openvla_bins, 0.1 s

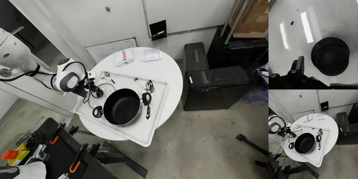R -278 28 803, 27 52 81, -85 -27 45, 88. Camera 640, -27 -53 -81

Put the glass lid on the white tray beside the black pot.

124 120 117 128 128 128 255
